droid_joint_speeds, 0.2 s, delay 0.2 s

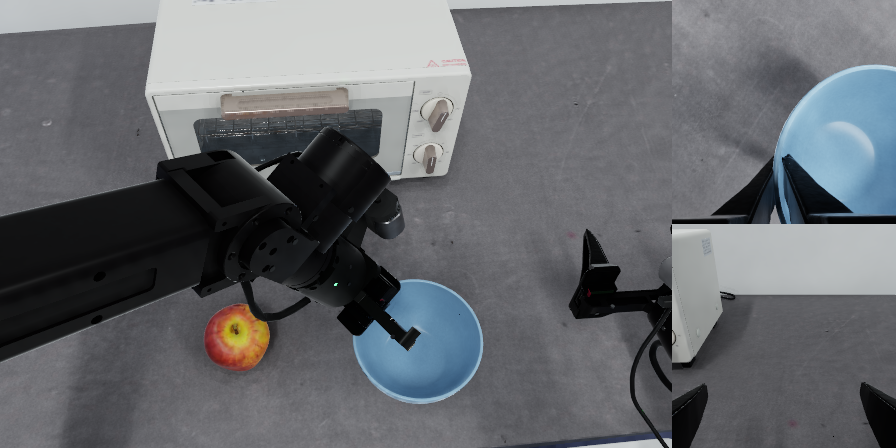R joints 5 0 0 -7 6 1, 243 -302 131, 99 -3 -15, -3 -100 -1, 92. L joints -53 93 68 -38 10 0, 209 -29 112, 11 -48 -87, -84 -52 18, 5. Camera -38 38 605, 57 -6 -82, -11 -99 0

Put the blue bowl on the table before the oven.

[0.00, 0.00, 0.00, 0.00, 0.00, 0.00, 0.00, 0.27, -0.86, -0.64, -0.19, -0.18, -0.30, 1.00]
